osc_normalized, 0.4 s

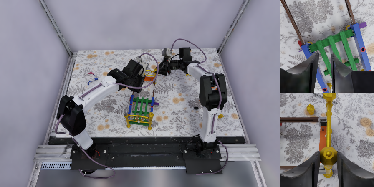R 465 -77 144, 13 96 -23, 99 -13 -1, 25. L 315 34 166, 46 -36 -81, -50 -86 10, 19. Camera -180 10 949, 51 2 -86, 0 -100 -2

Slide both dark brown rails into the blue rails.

[0.000, 0.000, 0.000, 0.000, 0.000, 0.000, 1.00, -0.314, 0.187, -0.160, 0.159, 0.427, 0.236, 0.33]
